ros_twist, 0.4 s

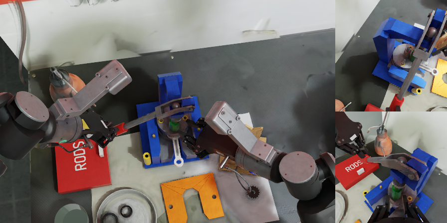R 418 -61 152, 59 63 -51, 72 -69 -1, 23. L 448 102 150, 21 -42 -88, -89 -45 0, 11. Camera 170 21 918, 36 -6 -93, -15 -99 0

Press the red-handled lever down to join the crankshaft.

right_twist: {linear: {x: 0.000, y: 0.000, z: 0.000}, angular: {x: 0.00, y: 0.00, z: 0.00}}
right_gripper: {position: 0.022}
left_twist: {linear: {x: 0.002, y: -0.015, z: -0.024}, angular: {x: 0.00, y: 0.00, z: 0.00}}
left_gripper: {position: 0.012}
